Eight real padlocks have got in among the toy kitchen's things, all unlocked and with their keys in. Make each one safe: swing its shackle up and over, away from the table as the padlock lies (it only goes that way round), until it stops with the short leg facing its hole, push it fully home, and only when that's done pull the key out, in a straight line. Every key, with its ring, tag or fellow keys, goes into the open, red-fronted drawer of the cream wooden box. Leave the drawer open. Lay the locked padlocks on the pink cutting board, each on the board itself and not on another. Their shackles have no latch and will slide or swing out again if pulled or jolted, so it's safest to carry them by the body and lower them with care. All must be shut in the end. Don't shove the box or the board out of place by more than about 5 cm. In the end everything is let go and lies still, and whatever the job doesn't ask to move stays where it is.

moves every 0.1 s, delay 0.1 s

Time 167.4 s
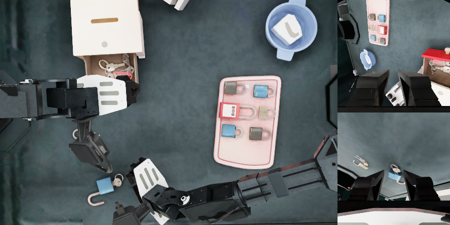C591 R481709209438579503534530411038 L488669263560579511579439501016

R485476474488504510500 L503491497
R489477484494501507500 L503492497
R492478489496499506500 L503492497
R493478489497499505500 L503493497
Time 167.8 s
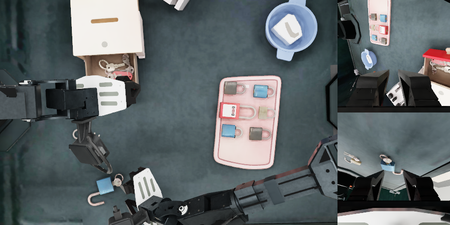C591 R478708203434575499526521406038 L489668262561578511579438501016

R494479489497499505500 L502495498
R493479490497499505500 L501498499
R495482491498499504500
R497485494498499503500
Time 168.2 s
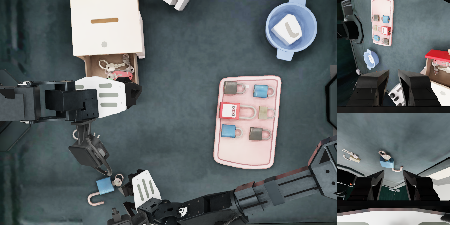C591 R477706202432574498526521406038 L489667262562577511578437501016

R498488497
R498491498
R498492499
R500496500
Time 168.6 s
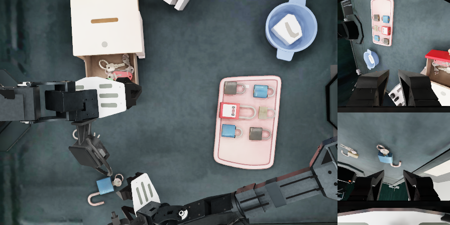C591 R476704201431572496526520405038 L489667262562577511578437501016

R500498501
hold
hold
hold
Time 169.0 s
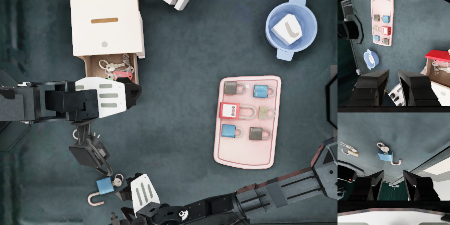C591 R476703201431572496526519405038 L489667262562577511578437501016

R497504506500502497517
R494507511499503494517
R489514518495504487509
R485526525491504480500
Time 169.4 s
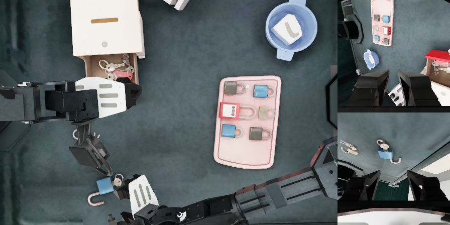C591 R475702200433574495527518405054 L489667262562577511578437501016

R484528523489503480500
R486528516488501483500
R491523506491499489500
R494519502495500494500
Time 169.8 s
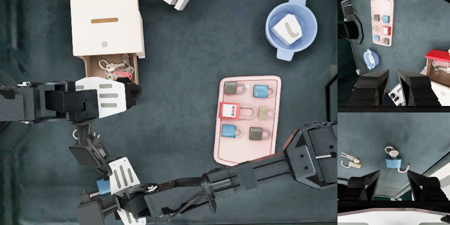C591 R469707207450585486528501404054 L489667262562577511578437501016

R496516500498500497500
R497516501
R497516503
R497517501
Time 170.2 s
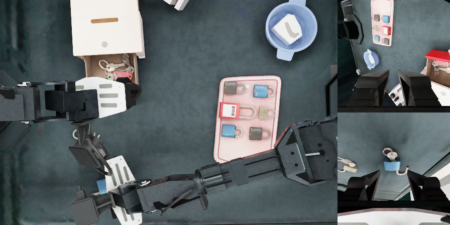C591 R469710206451586484529499404054 L489667262562577511578437501016

R495517502
R495518501
R494519502
R494520502
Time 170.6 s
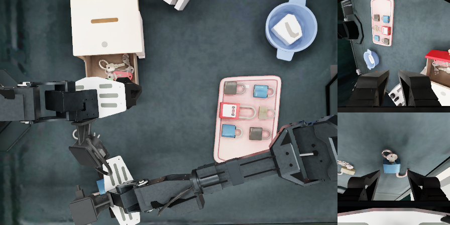C591 R467712205451586484529499404054 L489667262562577511578437501016

R496518501
R497515502
R499513503
R500511502
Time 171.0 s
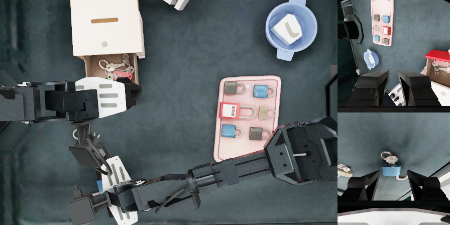C591 R466714205451586484529499404054 L489667262562577511578437501016

R500510504
R500510503
R500511502
R499507503
R499503503
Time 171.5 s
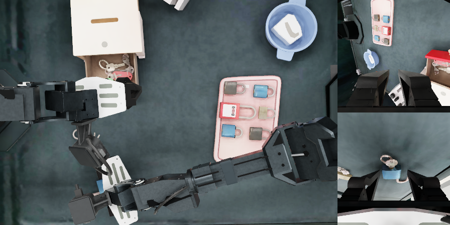C591 R466717205452586485529499404054 L489667262562577511578437501016

R499502503
R499500502
hold
hold
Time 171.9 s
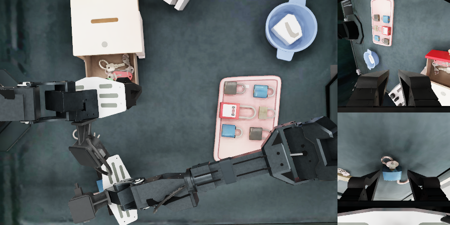C591 R466717205452587485529499404054 L489667262562577511578437501016

hold
hold
R500501501500500499460 L500500501500500501523
R500501501500500500460 L501500500500500500523
R500500501500501500460 L501499500500501500512
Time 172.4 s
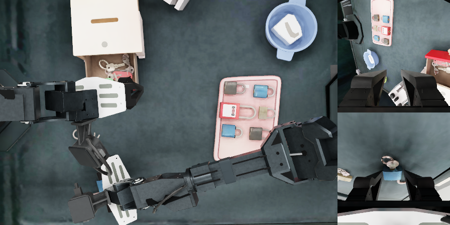C591 R466717205452587484529498404035 L489667262562578511578437501037

R501501500500500500466
R501501500500500500466
R501500500500500500466
hold
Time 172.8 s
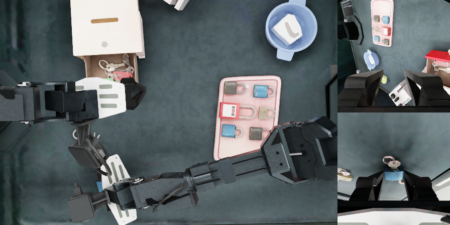C591 R465717206452586484529499404035 L489667262562577510578437500038

hold
hold
L500501501
R502501500
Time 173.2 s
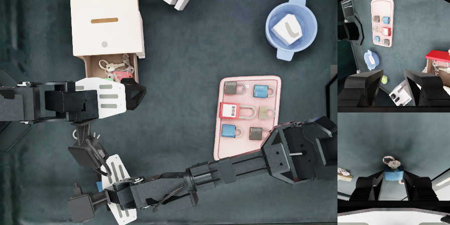C591 R465717206452586484529499404035 L489667262563577510578437500038

R501495500
R500490500
R501476501
R500462499500501501490
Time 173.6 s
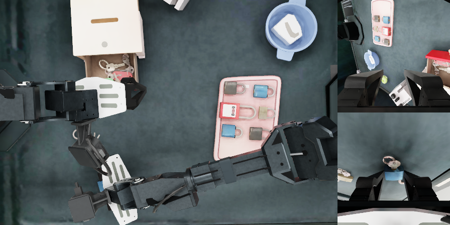C591 R467717206454588485528499404035 L489667262562577510578437500038

R502445497501503506490
R505430494502505511490
R515424492503506515490
R525428489503505517490
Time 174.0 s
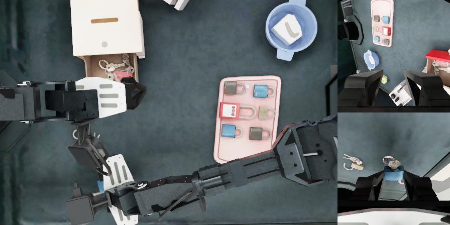C591 R469704208450586491522502402035 L489667262562578510578437500038

R532433495503504519490 L500495505500498499500
R534436505502504521490 L501488510500496498500
R535443521500505521490 L500476512499494493500
R536449533499505520490 L500465513498492488500
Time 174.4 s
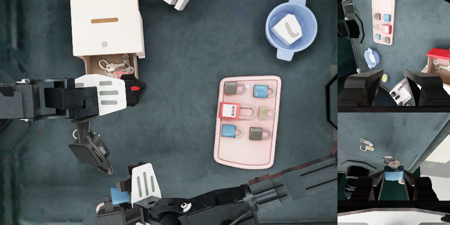C591 R480684210433574497512507401035 L489665264563577512577436502038

R537458542499505518490 L500468493498497485500
R537466551498505516490 L500476474498503484500
R538476557497505513490 L500493451498511486500
R539482558497506512490 L499505439497516487500
